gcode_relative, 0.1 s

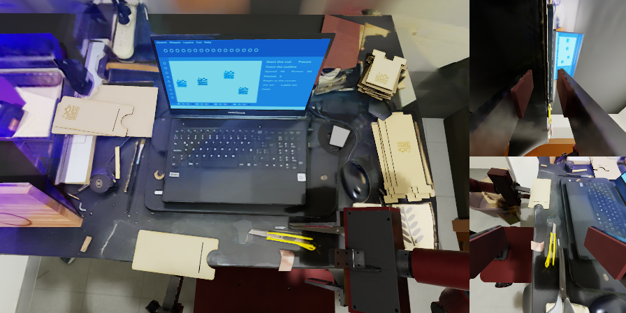R 255 -59 178, 0 70 -71, 100 1 1, 91. L 155 240 -3, 99 -16 -1, 0 -1 100, 29. Camera 285 59 717, 26 7 -96, 6 -100 -6

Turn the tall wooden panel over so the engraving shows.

T1 G91 G1 X0.0 Y0.0 Z0.0 A0.0 B0.0 C0.0 S91.8
T2 G91 G1 X2.0 Y-0.2 Z0.2 A0.0 B0.0 C0.0 S23.2
